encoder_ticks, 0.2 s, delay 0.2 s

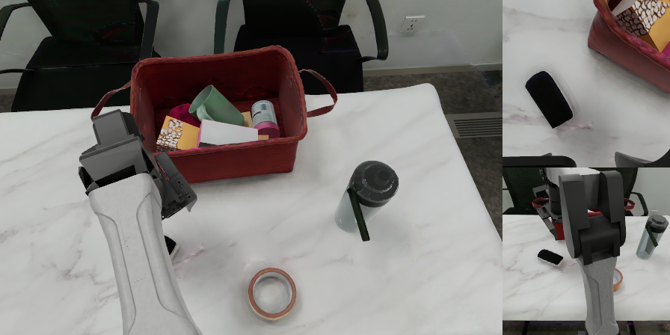R joints 23 113 109 -72 1 -14, 366 140 159, 24 9 -97, 59 -81 8, 73. Camera 148 -12 765, 47 1 -88, 0 -100 -1
2306,3331,3291,1232,2055,1889,73

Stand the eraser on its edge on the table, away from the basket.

2440,3627,3611,1075,2072,1734,73
